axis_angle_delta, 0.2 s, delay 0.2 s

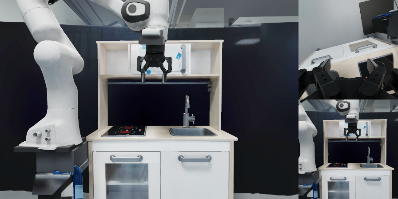R 361 16 487, -6 8 -99, -97 21 8, 73. Camera 371 -753 437, -4 100 -3, 100 4 0

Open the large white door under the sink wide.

position: 4.1 0.7 -5.7; rotation: 0.34 0.33 -0.88 16.0; gripper: 6.2
